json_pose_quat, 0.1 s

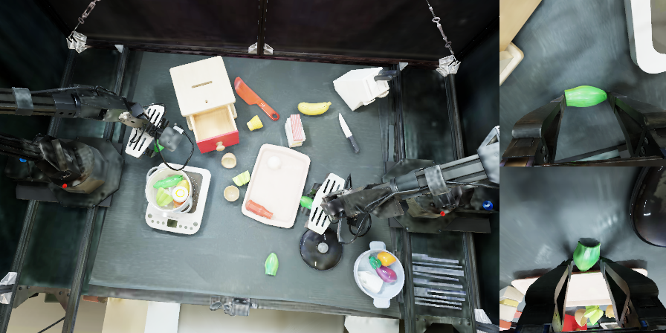R -40 -161 13, 13 21 -97, -92 38 -4, 33. L 104 276 13, -2 -14 -99, -94 34 -2, 56. Camera -185 -8 854, 27 2 -96, 7 -100 0
{"right": {"position": [-0.040, -0.161, 0.013], "rotation": [0.112, -0.554, 0.823, 0.054], "gripper": 0.033}, "left": {"position": [0.104, 0.276, 0.013], "rotation": [0.049, 0.574, -0.816, 0.050], "gripper": 0.056}}

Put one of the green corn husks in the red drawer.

{"right": {"position": [-0.040, -0.164, 0.010], "rotation": [0.110, -0.555, 0.823, 0.049], "gripper": 0.027}, "left": {"position": [0.103, 0.277, 0.010], "gripper": 0.043}}
